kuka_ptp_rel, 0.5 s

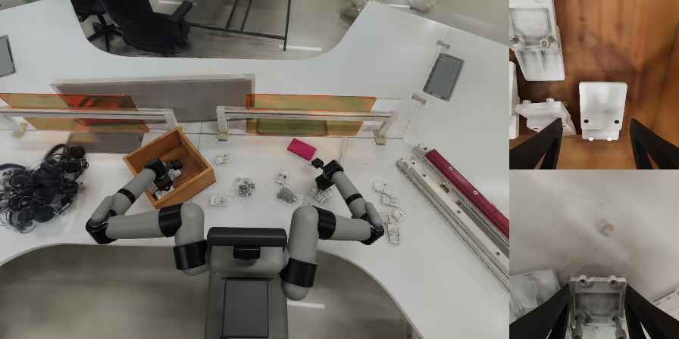R joints -19 61 -26 -104 18 65 -38, 424 -355 21, 10 7 -99, 56 -83 0, 44. L joints -21 80 -30 -118 8 57 -56, 374 393 82, -1 0 -100, -78 -63 0, 57. Camera -163 -9 1229, 48 -1 -88, 2 -100 2

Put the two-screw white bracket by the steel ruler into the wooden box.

R: PTP_REL {A1 3.43, A2 13.15, A3 6.19, A4 -9.28, A5 11.36, A6 -8.98, A7 -0.15}
R: GRIP(0.0)
L: PTP_REL {A1 -11.78, A2 0.80, A3 0.53, A4 -4.07, A5 -3.42, A6 5.85, A7 -13.64}
L: GRIP(57.7)
